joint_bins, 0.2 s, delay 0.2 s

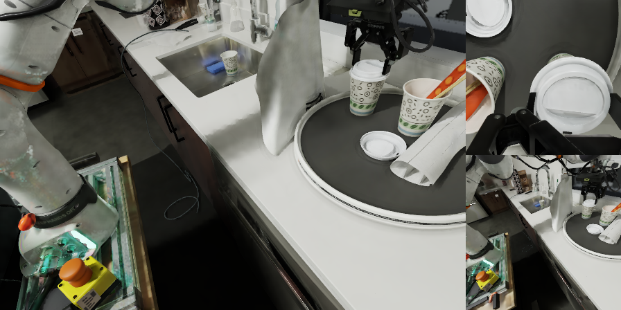R joints 15 51 -33 -60 26 106 -26, 769 -53 148, 2 0 -100, -19 98 -1, 78. Camera 258 -495 473, 20 71 -67, 90 -40 -16

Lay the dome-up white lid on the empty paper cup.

127 129 129 130 128 126 128 255
